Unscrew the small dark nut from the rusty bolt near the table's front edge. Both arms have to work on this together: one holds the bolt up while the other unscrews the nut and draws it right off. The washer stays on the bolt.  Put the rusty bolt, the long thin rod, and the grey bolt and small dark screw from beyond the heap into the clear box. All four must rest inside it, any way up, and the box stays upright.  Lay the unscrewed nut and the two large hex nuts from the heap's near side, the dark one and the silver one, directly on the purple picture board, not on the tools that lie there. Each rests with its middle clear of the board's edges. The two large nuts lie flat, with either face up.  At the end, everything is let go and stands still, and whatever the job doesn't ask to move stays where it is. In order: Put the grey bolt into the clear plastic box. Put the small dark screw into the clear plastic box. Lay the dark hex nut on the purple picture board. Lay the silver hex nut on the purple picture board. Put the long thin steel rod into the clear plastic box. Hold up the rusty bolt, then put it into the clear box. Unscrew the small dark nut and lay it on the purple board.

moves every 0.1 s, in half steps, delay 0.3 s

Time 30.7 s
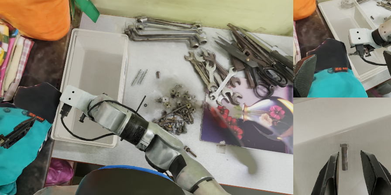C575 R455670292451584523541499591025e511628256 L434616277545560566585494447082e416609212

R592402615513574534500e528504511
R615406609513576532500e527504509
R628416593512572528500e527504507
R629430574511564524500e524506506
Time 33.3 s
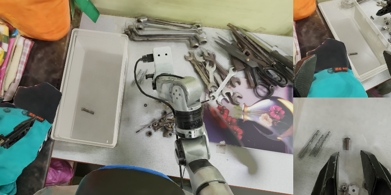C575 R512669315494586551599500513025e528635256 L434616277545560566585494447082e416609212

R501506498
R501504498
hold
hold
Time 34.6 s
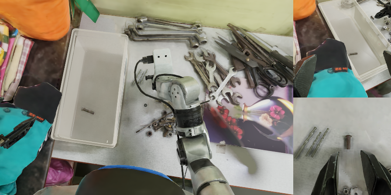C575 R512674315494588548599501511025e529635256 L434616277545560566585494447082e416609212

R499514513
R499510511
R501508512
R501506512
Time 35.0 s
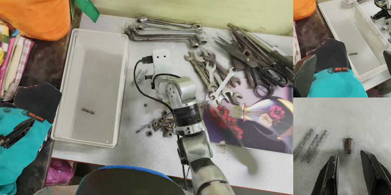C575 R512677317494588548599500511025e529635256 L434616277545560566585494447082e416609212

R501506510
R501504510
R501502510
R500502506
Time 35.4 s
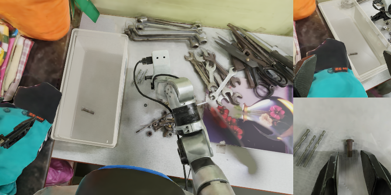C575 R512680317494588548599500511025e529634257 L434616277545560566585494447082e416609212

R501502504
R502502501499500498474
R502502499499500498474
R499502498498500501488
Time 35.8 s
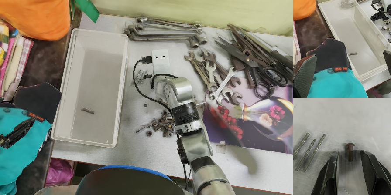C575 R512680319494587549599500511025e529634257 L434616277545560566585494447082e416609212

R499502498498498501495
R498502499498498501495
R498502499500500500495
R499490498
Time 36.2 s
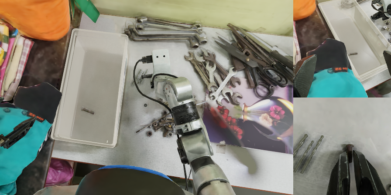C575 R512680319495587549599500510006e529634257 L434616277545560566585494447082e416609212

R501476498
R500466500
R497466505
R495476505
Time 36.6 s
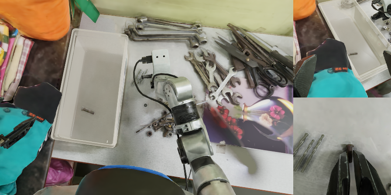C575 R513680318496587549599499511006e529634257 L434616277545560566585494447082e416609212

R494482508
R494486510
R494488510
R494488510
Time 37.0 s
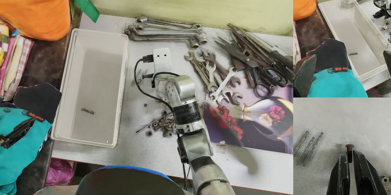C575 R513677318496588548599499510006e529634257 L434616277545560566585494447082e416609212

R496492507
R497494505
R499496502
hold
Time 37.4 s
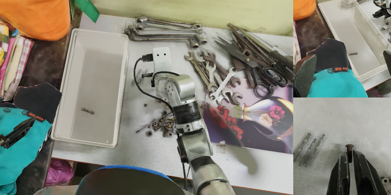C575 R513676318496587548599499511006e529633257 L434616277545560566585494447082e416609212

hold
hold
hold
R489466528515498502495e498490509
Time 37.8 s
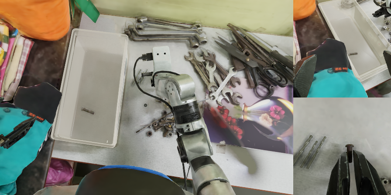C575 R512676319495587549599499510006e529633258 L434616277545560566585494447082e416609212

R463384583548492509495e496472522
R438306619577486516495e493456533
R440310600573486515495e493460529
R473394551541494507495e498478515
R497466518515500500495
R505494505
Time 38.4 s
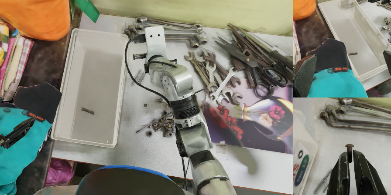C575 R504654333486568572599503516006e528629261 L434616277545560566585494447082e416609212

R507498502
R507498502
R507498502
R505498503
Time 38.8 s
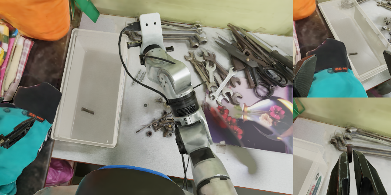C575 R501645337483559579598503519006e527627263 L434616277545560566585494447082e416609212

R502498501
hold
hold
hold
hold
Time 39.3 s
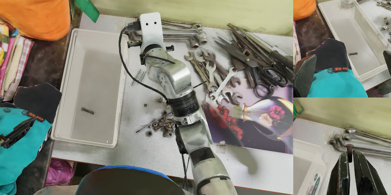C575 R502645337484558580598502518006e527626263 L434616277545560566585494447082e416609212

R491500498500496500495e500500500
R465500493501484498495e496498501
R426502481503466497495e490496503
R387508467503450495495e486492502
R359514448502436493495e480490503
R344526423499424490495e476488503
R342542396494414485495e473490501
